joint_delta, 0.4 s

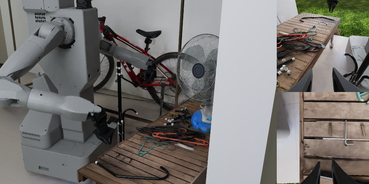R joints 15 -64 15 110 -1 -29 55, 379 -334 111, 9 36 -93, 96 -27 -1, 17. L joints -31 55 13 -98 39 -13 78, 364 373 238, 13 -95 -28, -99 -13 -1, 29. Camera 996 -1599 904, -32 88 -34, 94 34 0

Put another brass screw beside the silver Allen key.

done
